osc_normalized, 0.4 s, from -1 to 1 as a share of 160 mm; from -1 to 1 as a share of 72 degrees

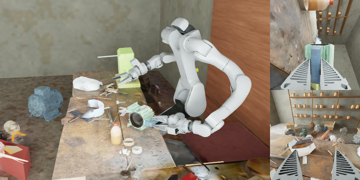R 354 -266 168, 93 -2 -37, -1 -100 3, 119. L 276 220 61, 58 -80 -15, 8 -12 99, 31. Camera 923 1685 844, -32 -88 -34, -94 34 0

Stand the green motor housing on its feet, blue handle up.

[0.000, 0.000, 0.000, 0.000, 0.000, 0.000, -0.98, 0.025, 0.011, 0.318, -0.128, -0.105, 0.043, 1.00]
